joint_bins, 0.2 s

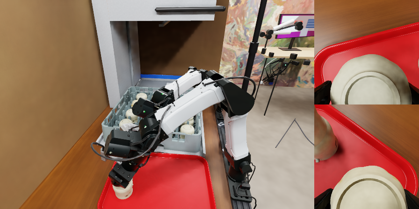R joints 50 146 133 -38 6 4, 420 241 96, 45 43 -78, 68 -73 0, 68. L joints 25 106 75 -33 17 31, 420 379 106, 51 -10 -86, -19 -98 1, 73. Camera 207 764 624, 17 -85 -49, -98 -19 -2

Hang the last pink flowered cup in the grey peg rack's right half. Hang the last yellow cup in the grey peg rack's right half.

128 128 131 126 128 128 74 128 128 127 129 127 128 85
